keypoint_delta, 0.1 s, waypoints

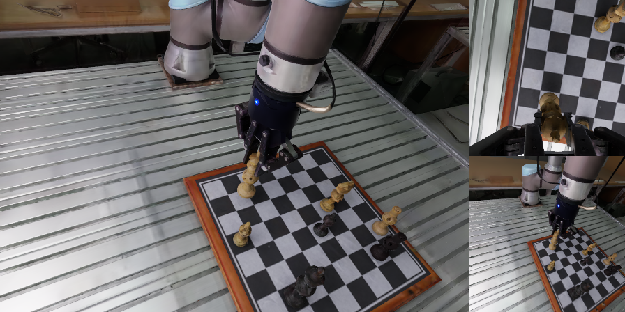R 94 365 311, 0 100 0, 58 0 -82, 28. Camera 500, 12 74 66, 99 -16 0

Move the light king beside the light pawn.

R494500499517500477485500523
